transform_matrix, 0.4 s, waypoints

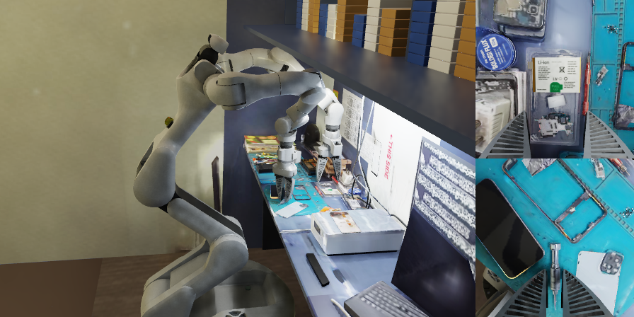R 308 90 24, 0 0 -100, 70 -72 0, 21. L 544 222 49, -1 1 -100, -100 -3 1, 84. Base. Camera -119 -1677 867, 12 93 -34, 99 -12 0
right matrix: 0.716 0.699 0.000 0.308 0.699 -0.716 0.000 0.090 0.000 0.000 -1.000 0.024; gripper: 0.021
left matrix: 0.034 -0.999 -0.007 0.544 -0.999 -0.034 0.009 0.222 -0.010 0.007 -1.000 0.049; gripper: 0.084
base: 0.000 0.000 0.000

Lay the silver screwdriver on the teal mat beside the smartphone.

right matrix: 0.718 0.694 -0.049 0.307 0.692 -0.720 -0.046 0.087 -0.068 -0.001 -0.998 0.049; gripper: 0.022
left matrix: 0.035 -0.999 -0.008 0.544 -0.999 -0.035 0.010 0.222 -0.010 0.007 -1.000 0.049
